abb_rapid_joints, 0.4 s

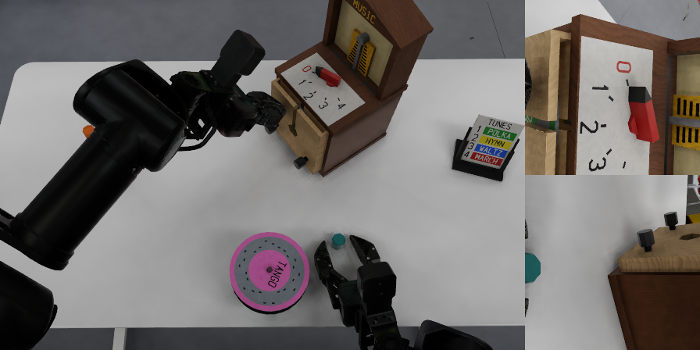R joints -19 -54 76 -111 -52 -10 -50, 413 -138 14, 87 17 -47, 19 -98 0, 47. L joints -55 19 -48 -78 29 53 -24, 625 -28 132, 43 -60 -67, -81 -58 0, 0. Camera 139 -4 858, 44 1 -90, 0 -100 -1
T_ROB_R: MoveAbsJ [-19.5,-54.2,76.3,-111.1,-51.5,-9.7,-50.0], vmax, fine, tool0;
T_ROB_R: g_MoveTo 46.9;
T_ROB_L: MoveAbsJ [-54.6,18.7,-48.3,-78.0,29.1,52.8,-24.1], vmax, fine, tool0;
T_ROB_L: g_MoveTo 0.0;

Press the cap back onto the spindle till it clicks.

T_ROB_R: g_MoveTo 47.9;
T_ROB_L: MoveAbsJ [-56.1,16.2,-48.9,-74.4,28.3,51.5,-24.6], vmax, fine, tool0;
